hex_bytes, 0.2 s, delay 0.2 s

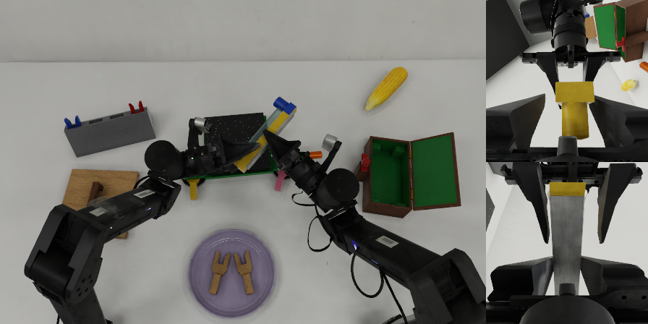R 37 656 406, -67 -17 72, -9 -95 -30, 32. L 12 659 378, 98 -14 16, 9 94 32, 57. Camera 885, -2 88 47, 100 2 0

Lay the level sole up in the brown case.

7F57FA7F680C80A7FCFE47B18086687F080E7F659D
